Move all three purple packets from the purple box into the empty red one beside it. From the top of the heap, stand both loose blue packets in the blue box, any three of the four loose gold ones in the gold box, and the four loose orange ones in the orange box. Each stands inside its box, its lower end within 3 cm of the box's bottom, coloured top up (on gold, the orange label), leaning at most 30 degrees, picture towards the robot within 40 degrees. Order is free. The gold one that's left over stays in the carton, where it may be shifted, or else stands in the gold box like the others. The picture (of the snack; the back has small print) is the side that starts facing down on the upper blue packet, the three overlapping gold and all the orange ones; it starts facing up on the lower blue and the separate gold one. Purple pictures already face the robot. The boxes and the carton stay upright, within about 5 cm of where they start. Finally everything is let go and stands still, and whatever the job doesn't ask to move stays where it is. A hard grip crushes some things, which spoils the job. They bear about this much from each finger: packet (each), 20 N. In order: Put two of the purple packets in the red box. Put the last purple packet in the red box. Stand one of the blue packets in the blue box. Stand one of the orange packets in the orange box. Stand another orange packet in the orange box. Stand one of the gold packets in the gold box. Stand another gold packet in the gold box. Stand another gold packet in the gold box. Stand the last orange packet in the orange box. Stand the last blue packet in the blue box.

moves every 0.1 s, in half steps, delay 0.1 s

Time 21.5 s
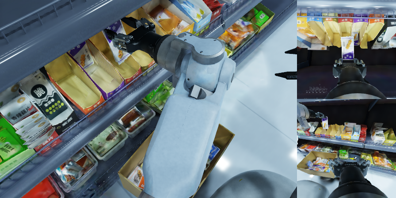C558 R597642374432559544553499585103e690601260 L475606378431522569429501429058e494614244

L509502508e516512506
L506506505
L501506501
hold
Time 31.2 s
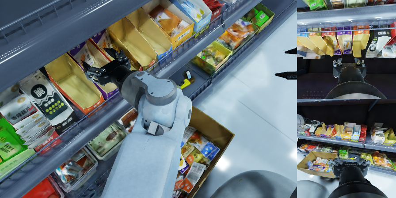C558 R597642374432559544553499585103e690601260 L459622367439529574423501436070e479601224

L466512531
L474508525
L481506521
L484504518
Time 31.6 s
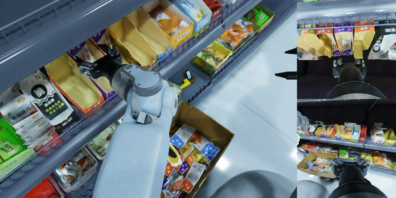C558 R597642374432559544553499585103e690601260 L454625372439529574423501436070e480601228

L488502516
L491502513
L492502512
L492502512
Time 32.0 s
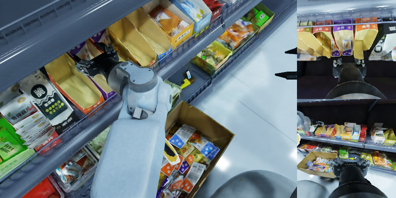C558 R597642374432559544553499585103e690601260 L451626375439529574423501436070e480601230

L492500512
L493500510
L496498507
L499498504
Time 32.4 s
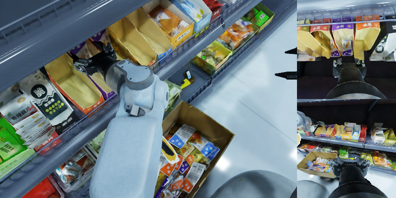C558 R597642374432559544553499585103e690601260 L450627377439529573423501436070e480601232

L503498503
L503498503
L503498503
hold
hold
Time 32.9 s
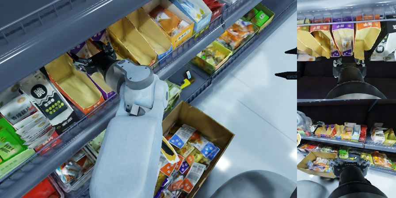C558 R597642374432559544553499585103e690601260 L450627377439529574423501436070e480601233

hold
L492506515503500503496
L484512526507498507500
L479520526507496507500
L477522522504496504500
L478520518
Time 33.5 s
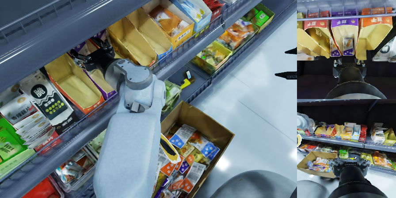C558 R597642374432559544553499585103e690601260 L447628382437523574424501435067e482602236

L480514517
L485504511
L489502509
L489504509
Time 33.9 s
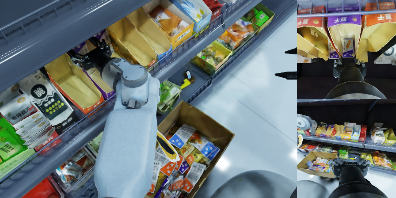C558 R597642374432559544553499585103e690601260 L445630385437522574424501435067e483603239

L489504509
L490502505
L492502506
L490502508
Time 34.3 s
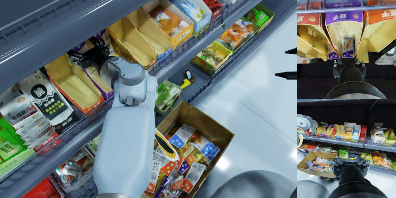C558 R597642374432559544553499585103e690601260 L443630387437522574424501435067e483603241

L490504508
L493502505
L496502502
hold
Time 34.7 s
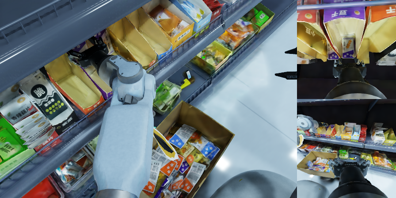C558 R597642374432559544553499585103e690601260 L442631388437522574424501435067e483603242

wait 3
L499504499
L500508497
L500508497
L500506497
hold
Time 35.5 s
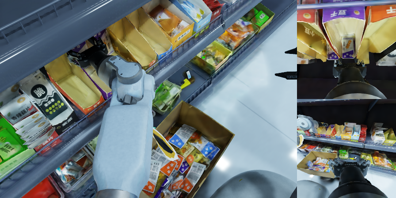C558 R597642374432559544553499585103e690601260 L442631388436522574424501435067e483603242

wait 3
L500502500501500501494
L500502500501500501494
L500502500500500500488
L500500500500500500490
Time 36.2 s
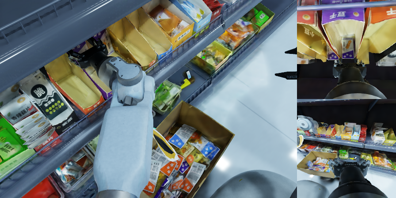C558 R597642374432559544553499585103e690601260 L442631388436521574424501435061e483603242

L500500500500500500492
L500500500500500500495
L500500500500500500495
L500500500500500500495
L500500500500500500505
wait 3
L500492500
L501484499
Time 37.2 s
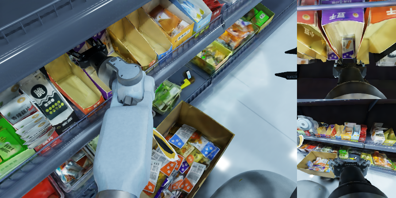C558 R597642374432559544553499585103e690601260 L442631388436522574424501435057e483603242

L501478499
L500474500
L497478500
L497486500
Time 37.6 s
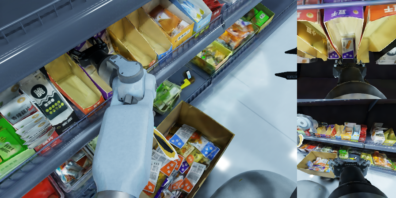C558 R597642374432559544553499585103e690601260 L443630388437522574424501435057e483602242

L496492499
L496492499
L496492499
L497494500
L499496501
